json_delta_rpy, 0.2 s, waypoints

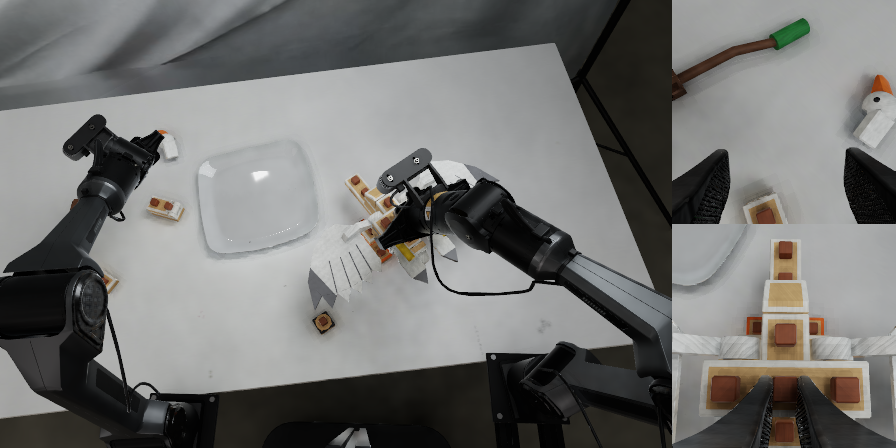R 276 -122 175, 44 25 -86, 48 -88 -1, 13. L 457 371 130, 47 40 -78, 71 -70 7, 59. Camera -20 -13 840, 40 1 -92, -11 -99 -6

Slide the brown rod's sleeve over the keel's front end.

{"right": {"position": {"x": -1.4, "y": -0.4, "z": -1.6}, "rotation": {"roll": -0.1, "pitch": 0.4, "yaw": -0.1}, "grip": 0.00}, "left": {"position": {"x": -5.0, "y": 51.0, "z": -12.5}, "rotation": {"roll": -1.0, "pitch": 4.1, "yaw": 13.9}}}
